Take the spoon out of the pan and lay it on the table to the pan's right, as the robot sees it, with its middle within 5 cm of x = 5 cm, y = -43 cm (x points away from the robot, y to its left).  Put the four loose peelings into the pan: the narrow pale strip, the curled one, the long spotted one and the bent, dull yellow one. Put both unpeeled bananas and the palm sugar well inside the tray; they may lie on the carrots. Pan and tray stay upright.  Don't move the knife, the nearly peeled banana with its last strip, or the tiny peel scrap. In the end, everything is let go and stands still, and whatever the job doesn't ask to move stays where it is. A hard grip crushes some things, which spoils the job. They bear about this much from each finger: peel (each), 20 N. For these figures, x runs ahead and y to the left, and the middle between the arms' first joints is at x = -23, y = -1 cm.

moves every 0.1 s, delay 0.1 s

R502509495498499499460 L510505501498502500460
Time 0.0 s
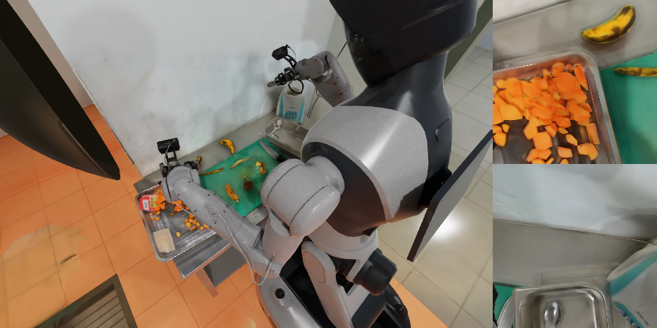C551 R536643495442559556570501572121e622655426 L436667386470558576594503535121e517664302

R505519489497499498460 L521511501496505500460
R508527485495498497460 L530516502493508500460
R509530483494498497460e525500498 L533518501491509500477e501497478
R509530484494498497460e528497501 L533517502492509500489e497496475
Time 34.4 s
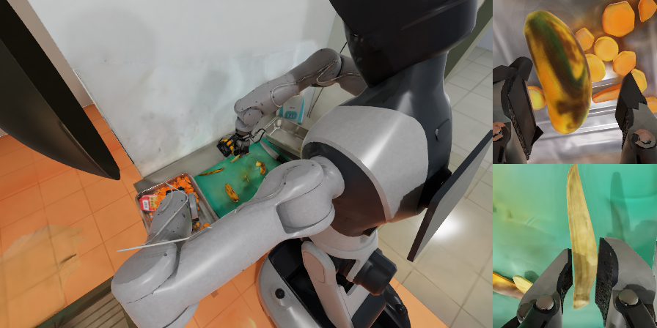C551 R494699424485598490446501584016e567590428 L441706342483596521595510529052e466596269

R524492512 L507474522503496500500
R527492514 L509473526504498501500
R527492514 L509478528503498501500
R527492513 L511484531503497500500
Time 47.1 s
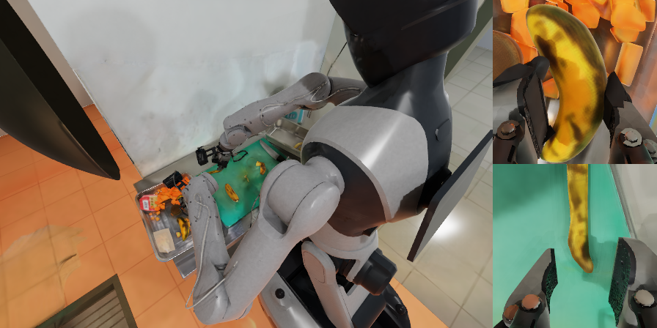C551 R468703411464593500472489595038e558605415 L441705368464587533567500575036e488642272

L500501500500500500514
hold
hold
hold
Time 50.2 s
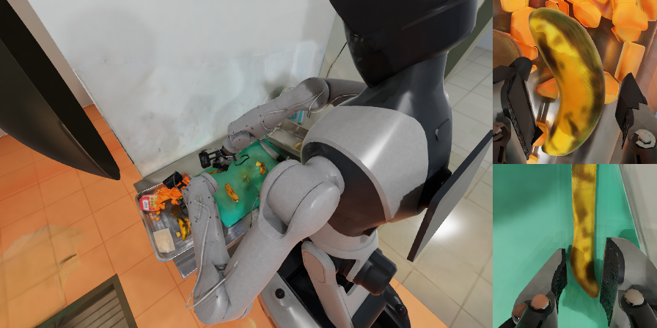C551 R467710411456590496470489595022e558606413 L441706367464587533567500575052e488642272

R501501501500500500490
R501500501500501500493
hold
hold
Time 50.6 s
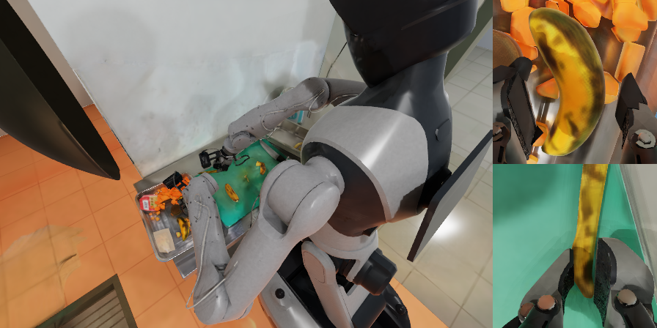C551 R467710411456590496470489595014e558606413 L441706367464587533567500575052e488642272

hold
R500493499500500500505
R500487499
R499473498
R499462497
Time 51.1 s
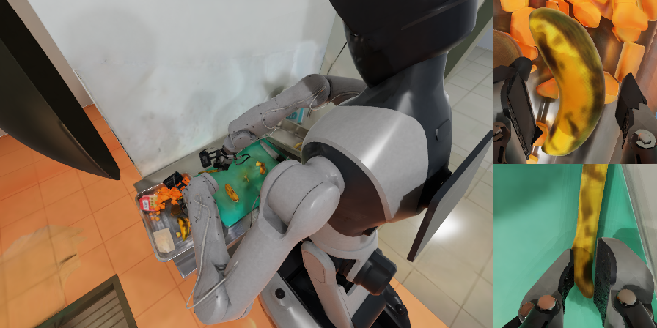C551 R468707411457590496470490595014e558603414 L441706367464587533567500575052e488642272

R498473498
R498489501e503496506
Re503503505
R499499498
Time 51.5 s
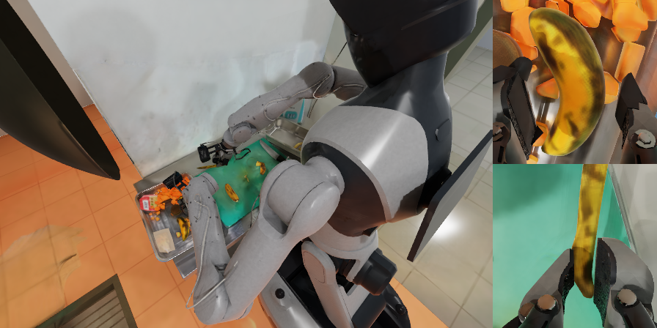C551 R468699411456590497470489595014e559595416 L441706367464587533567500575052e488642272

hold
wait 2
R512496507 L503489502500502500500
R525493514500501500500 L505478503499504500500
R520493515 L502482503500503501500
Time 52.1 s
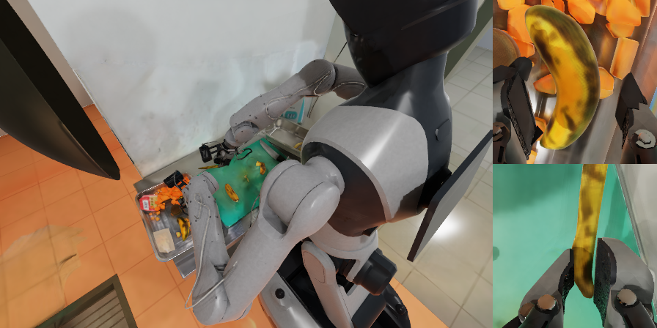C551 R471698411456590496470490595014e560594419 L442703368465588533568500573052e487641272

R520492515500502500500 L506484506499504501500
R525491516499503500500 L515484508498507500500
R529490520500503500500e523484525 L516481511499508501500
R529489520500503500500e524485525 L519486512498508501500
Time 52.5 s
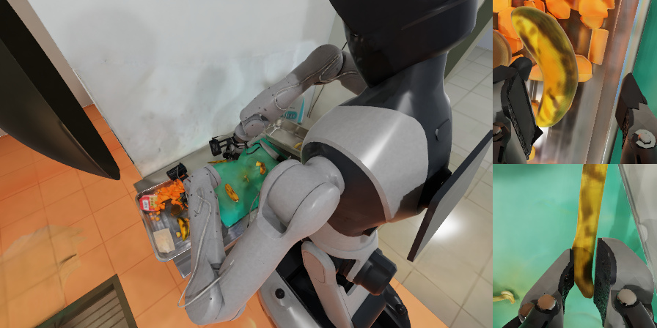C551 R481696417456590497473490596014e566586426 L446696370467588534574502568052e484639272

R530490518499503500500 L522490514498509500500
R528490519499503501500 L522492514498508500500
R529490520500503500500 L521494513498508501500
R531490521500504500500 L523495514498508500500
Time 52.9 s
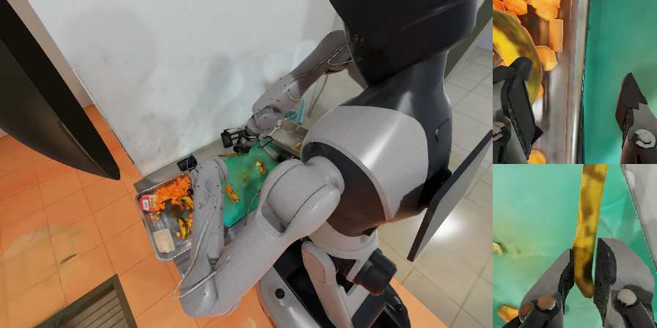C551 R493692423456590498477491597014e575580434 L455693375471589534581504558052e481638275

R529490519500503500500 L524496514498508500500
R530491520500503500500 L524497515499508500500
R530491520500503501500 L525499515499509500500
R529492520500503500500 L524500514498509500500e490498514
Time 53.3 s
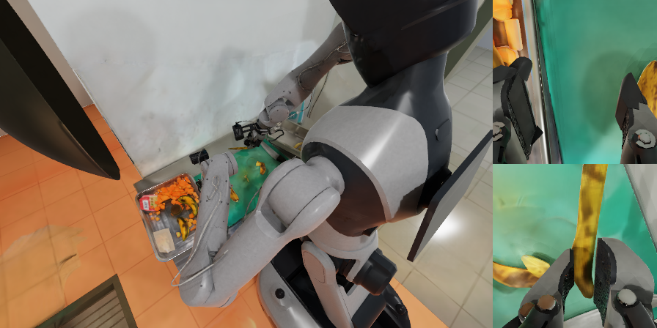C551 R505689430456590499481491598014e585574439 L465692380475590535587506548052e479639280

R530492520500503500500 L524500514498508500494e489497516
R530491520499503501500e533492513 L523500514498508500494
R530492519499504500500e533494512 L523501515498508500489
R530492519499504500500 L524502515498508500492
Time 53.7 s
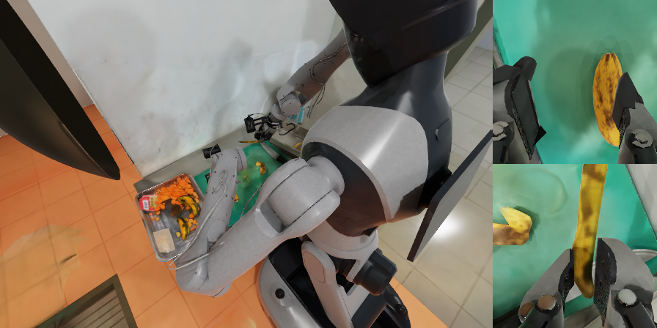C551 R517686438456590501485492598014e596569443 L474692385479592534593507537046e477640286

R531492519500503500500 L524503514498508500495e493500519
R530493519500503500500 L523503514498508500500e491497519
R529494518500503500500 L521503514498508500500
R530495519500504501500 L523503514498508500500
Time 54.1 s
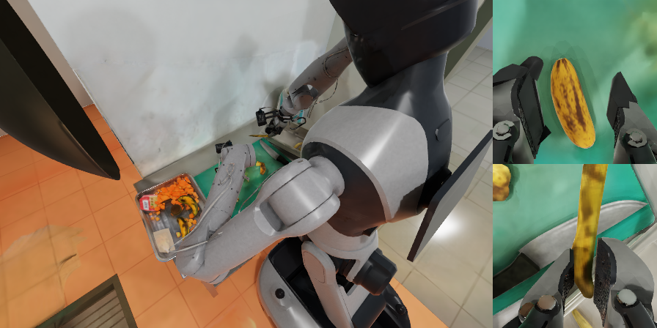C551 R530684445457590502489492599014e608566445 L484693390483593534596508526040e475641294

R530495518499503501500e534499505 L523504514498508500500
R531498518499503500500e534501504 L523504514498508500500e495498522
R531499520499504500500 L524505514498508500500e493496523
R530500518499504500500 L522504514499508501500
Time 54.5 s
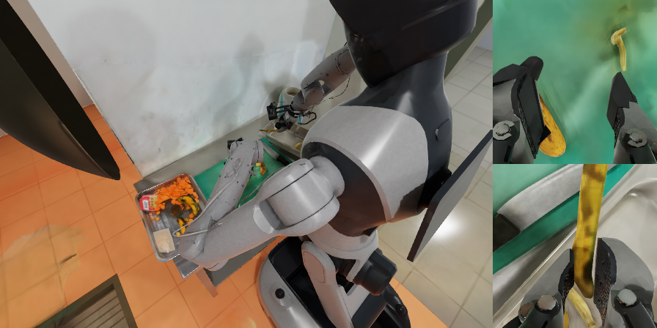C551 R542683452457590503492493599014e620565447 L494695395487594532599509514040e475643302

R528507518500504501500 L523505514498508500500
R528513517500503501500 L524506514497509500500
R528516514499503499500 L522505514498508500500e496495525
R519523511499503499500 L522505513498508500500e495492525
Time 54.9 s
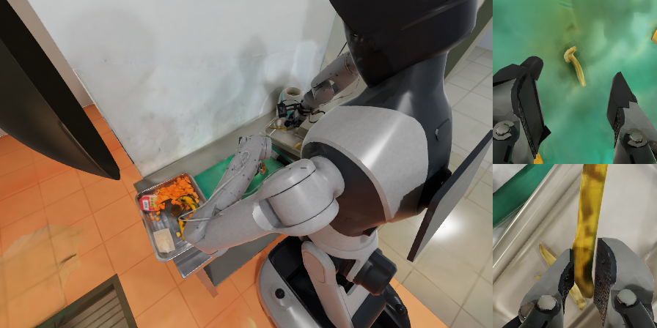C551 R554686458457590505497493600014e628567447 L504698401491595530600509501040e476644311

R512531509500503500500e504525510 L521505515498508501500
R511534506499503500500e502527510 L523505514499508500500
R507530502498503500500 L519505511499507500500
R503525501500502500500 L515505509498505500500e497491521
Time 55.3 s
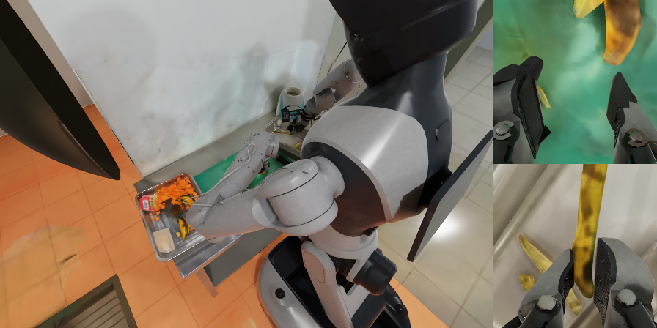C551 R559697461457590505501494600014e629575450 L513700406495596529599509490040e476643320

R501520500500502500500 L512503509499504500500e494487521
R500514500 L506501508500504501500
R499511501 L506502505
R499510501 L506502505500501500500
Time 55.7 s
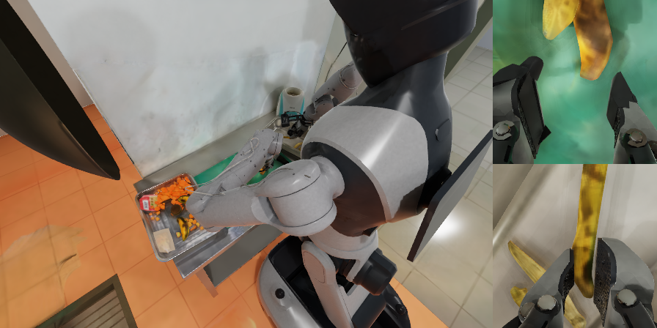C551 R560705461457590506503495600014e627580452 L518701408496596527598508484040e475640327

R500509501 L506501505e495489513
R500508501 L505501504500501501500e493486514
R499508501 L501500504
R499507501 L503501504500501500500
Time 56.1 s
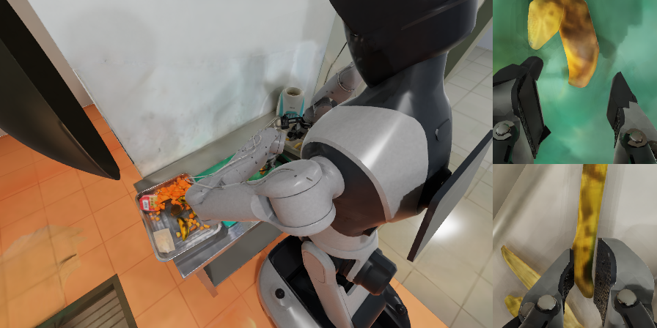C551 R560708461457590506503495600014e626583453 L520702409496596527598509482040e474637330

R499505501500501500500 L503501504
R499503501500501500514 L502500503e495489508
R499503501500500500514 Le493486509
R499502501501500500510 L497499502
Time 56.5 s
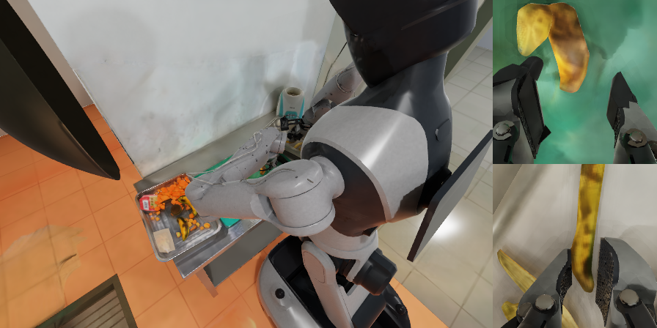C551 R560710461457590506504495600021e625584453 L522702410497596526598508482040e474635333

L498500501
hold
hold
hold
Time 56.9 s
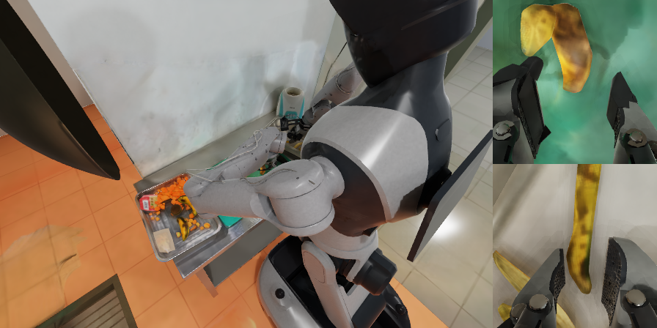C551 R560711462457590507504494600027e624584453 L521702410497596527598508482040e473634333

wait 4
L499503499
L499506498
L499506497
L499506497e497495503
L499507498499499500500e497494504
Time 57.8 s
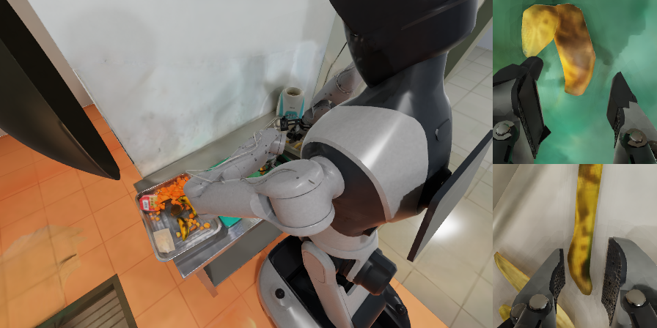C551 R559711462457590507504494600027e624584453 L521704410497596527598508482040e473634333

L497505499
L500505499
L501506500
L501506499
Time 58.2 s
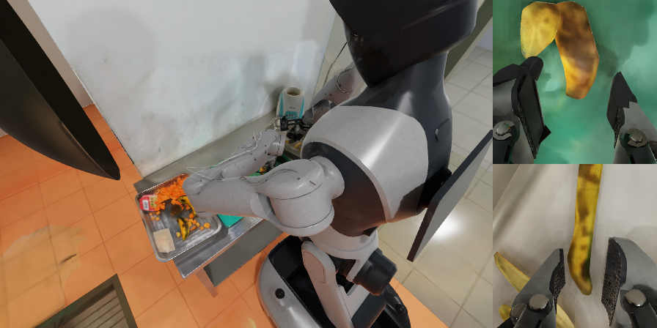C551 R559711462457590507504494600027e624584453 L520706410496596526598508483040e472633334

L501505499
L501505499e498496503
L501505499e498495503
L499504500
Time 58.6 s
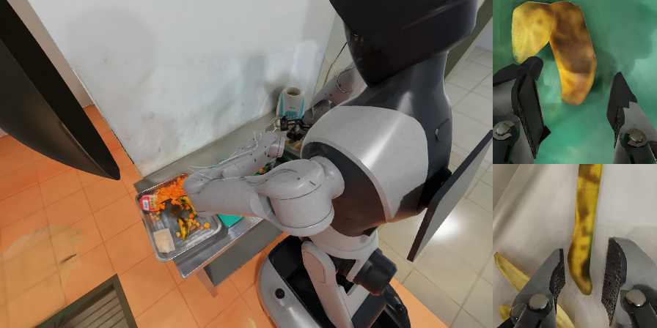C551 R559711462457590507504494600027e624584453 L520708409497596526598508483040e472633334

L500504500
L500504500
L501504499
L501504499
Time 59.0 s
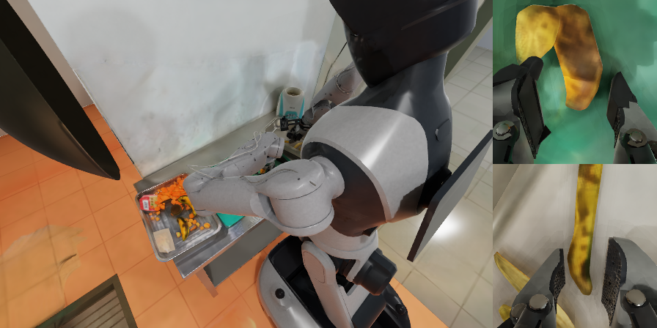C551 R559711462457590507504494600027e624584453 L520709410496596527598509483040e472632335

L500500500
L500500500
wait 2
L500501499500500500495
L500501499500500500495
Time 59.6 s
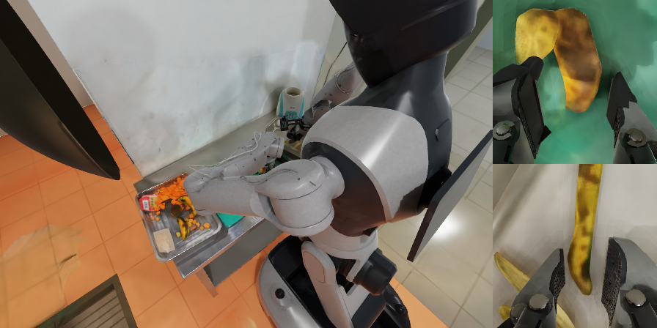C551 R559711462457590507504494600027e624584453 L520709410496596527598508483039e472632335

L500501500500500500490
L500501500500500500490
L500501499500500500490
L500501499500500500490
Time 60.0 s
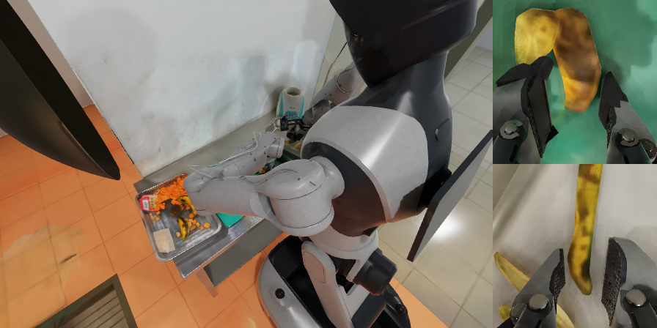C551 R559711462457590507504494600027e624584453 L520709410496596527598508483027e473632335

L500501500500500500490
L500501500500500500491
L500500500500500500492
L500500500500500500495
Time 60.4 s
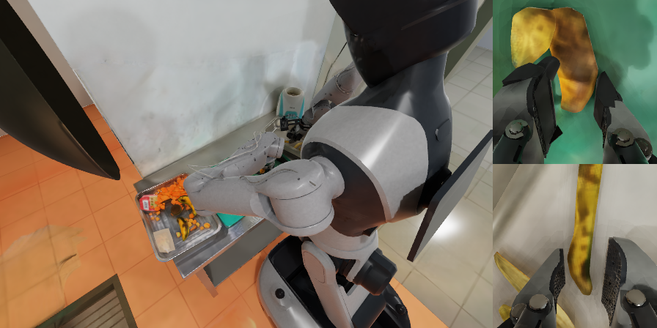C551 R559711462457590507504494600027e624584453 L520709410496596527598508483022e473632335

L500500500500500500495
L500494500500500500505
L501487499
L503473500
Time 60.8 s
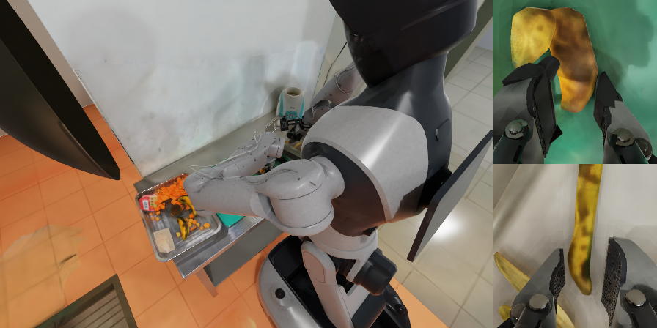C551 R559711462457590507504494600027e624584453 L520709410496597526598508483021e472632335

L504462502
L502473504
L500489504
L500497501
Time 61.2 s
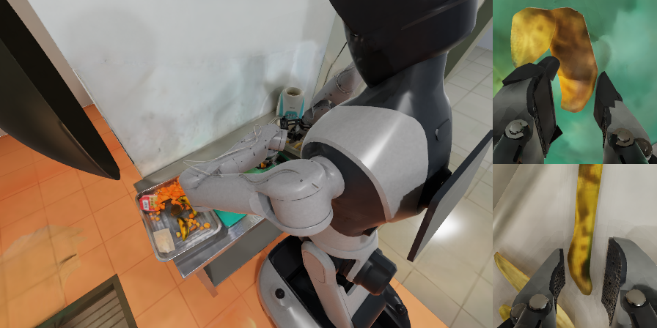C551 R559711462457590507504494600027e624584453 L521699410496596526598508483022e470628336

L501498500
L501498501
L500498501
L500498500
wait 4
R503488501499502500500 L502496504501501500500
R507477502499505499500 L504492508502502499500
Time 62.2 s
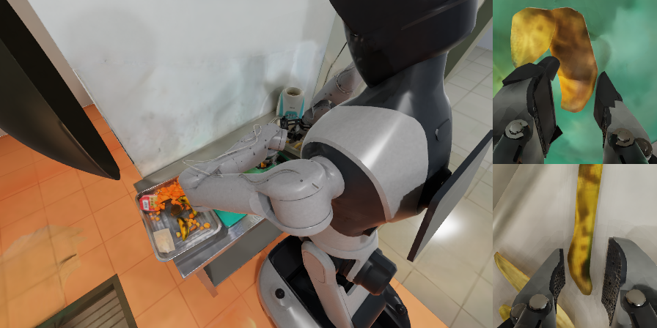C551 R560710461457590507504495600027e625584453 L521698410496596527598508483022e470628336

R514471507499508499500 L509488519504504499500
R519471509499509500500 L513486528505505499500
R522471510499509500500 L514485532505505499500e507491522
R524472510499509500500 L514487533504505499500e508491522
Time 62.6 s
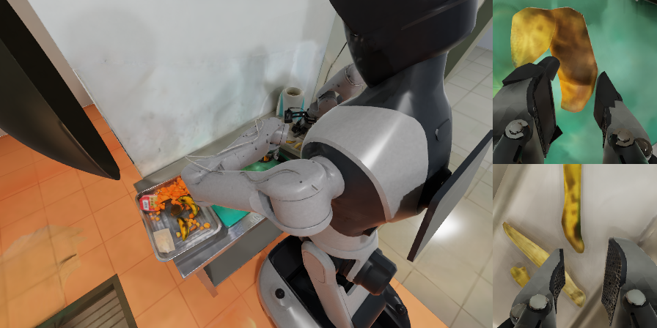C551 R566700463460591509514496599027e634576450 L525693418500595531597508478022e472627340

R525474510499510500500 L513489533504505499500
R525476510498510499500e538492484 L514491532504504498500
R526476511498510499500e538494483 L514492533505504499500
R525476512499510501500 L514494534505505499500
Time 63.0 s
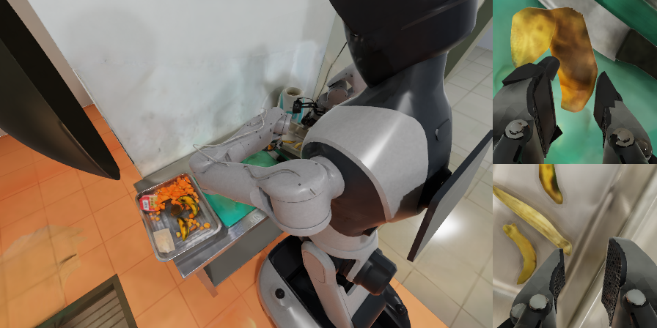C551 R577690467464592512527498596027e647571444 L530689431504593537596507472021e477625349

R526477511499509501500 L514494534504505499500
R527478511499509500500 L514496534504504499500
R527478512499510499500 L515498534505504498500
R527479512499510500500 L514500533504504498500
